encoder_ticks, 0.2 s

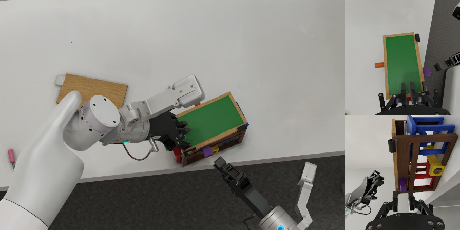R joints -5 14 -23 -81 96 13 19, 471 -47 89, 83 56 -3, -1 -3 -100, 19. L joints -64 30 74 -67 -36 30 -45, 542 28 149, 20 -63 -75, -96 -29 -2, 7. Camera 193 89 1060, 38 -5 -92, -12 -99 0
1986,2208,1788,1124,3141,2201,2260,19,1324,2391,2889,1283,1644,2388,1537,7

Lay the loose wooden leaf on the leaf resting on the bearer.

1993,2261,1793,1095,3123,2221,2242,19,1345,2441,2853,1221,1621,2429,1596,18
